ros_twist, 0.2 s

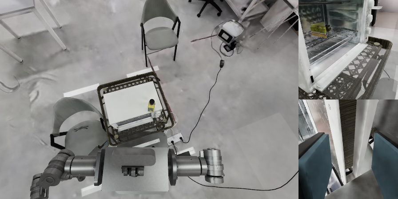R 93 -106 62, 57 71 -42, -46 -15 -87, 31. L 108 231 224, 76 -64 -6, -65 -76 -2, 82. Camera 59 -47 1412, 34 -1 -94, 0 -100 2

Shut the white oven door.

right_twist: {linear: {x: 0.037, y: 0.006, z: -0.131}, angular: {x: 0.01, y: -0.09, z: -0.02}}
right_gripper: {position: 0.031}
left_twist: {linear: {x: 0.000, y: 0.000, z: 0.000}, angular: {x: 0.00, y: 0.00, z: 0.00}}
left_gripper: {position: 0.082}
